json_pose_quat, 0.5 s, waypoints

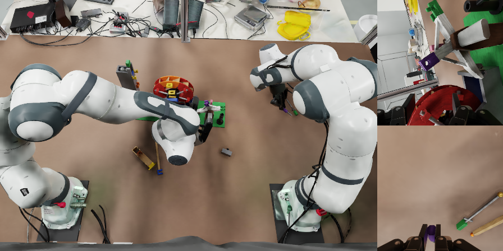R 443 -512 69, -37 -44 -82, 76 -64 0, 14. L 377 -44 188, 91 -18 -38, -33 24 -91, 59. Camera -186 -5 1092, 45 -1 -90, 1 -100 2
{"right": {"position": [0.443, -0.512, 0.069], "rotation": [0.127, 0.864, 0.402, -0.275], "gripper": 0.014}, "left": {"position": [0.377, -0.044, 0.188], "rotation": [0.388, -0.471, 0.684, -0.400], "gripper": 0.059}}

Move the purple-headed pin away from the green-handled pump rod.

{"right": {"position": [0.440, -0.492, 0.042], "rotation": [0.157, 0.823, 0.475, -0.269], "gripper": 0.000}, "left": {"gripper": 0.058}}
